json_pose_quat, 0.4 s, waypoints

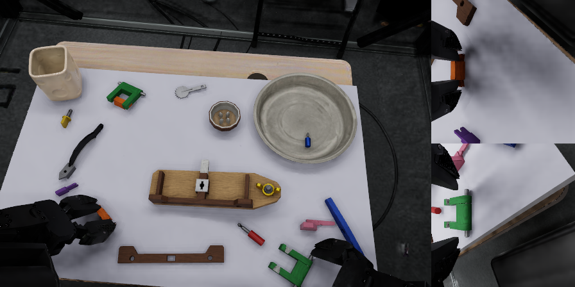R 217 -142 47, 24 44 -87, -88 48 0, 72. L 295 268 43, 37 -35 -86, 68 73 0, 30. Camera 155 21 759, 41 3 -91, 7 -100 0
{"right": {"position": [0.217, -0.142, 0.047], "rotation": [0.221, -0.491, 0.832, 0.133], "gripper": 0.072}, "left": {"position": [0.295, 0.268, 0.043], "rotation": [0.246, 0.354, 0.897, -0.099], "gripper": 0.030}}

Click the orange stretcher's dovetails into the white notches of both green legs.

{"right": {"position": [0.220, -0.137, 0.035], "rotation": [0.219, -0.491, 0.833, 0.133], "gripper": 0.071}, "left": {"rotation": [0.246, 0.355, 0.897, -0.098], "gripper": 0.000}}
